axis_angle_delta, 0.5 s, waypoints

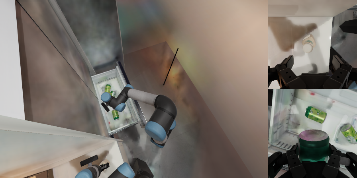R 496 -211 339, -11 -8 -99, 91 -41 -7, 59. L 335 243 596, 0 1 -100, -68 -74 -1, 85. Camera 200 10 1546, 16 -35 -92, -91 -42 0

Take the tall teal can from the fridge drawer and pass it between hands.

right position: -14.8 10.6 -1.5; rotation: 0.44 0.68 -0.58 36.3; gripper: 1.9
